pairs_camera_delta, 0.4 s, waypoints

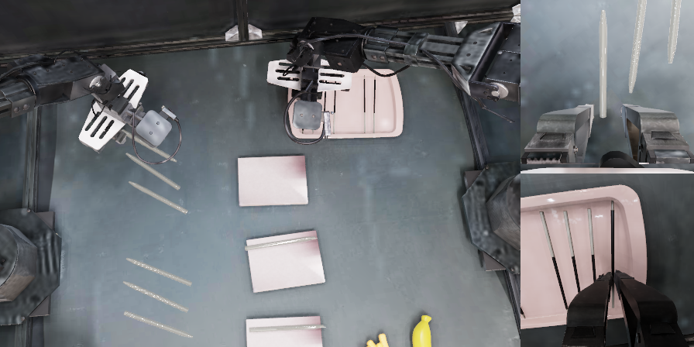R 89 -151 1022, 1 32 95, -99 -10 5, 0. L -251 -79 969, 1 31 95, -49 83 -27, 27. Camera 937, -1 -32 -95

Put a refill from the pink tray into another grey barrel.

R: position x=-1 y=-3 z=-11 rotation rx=+0.3 ry=-0.2 rz=-0.5 | L: position x=+19 y=+8 z=-1 rotation rx=+0.1 ry=+0.1 rz=-0.1 grip=+1
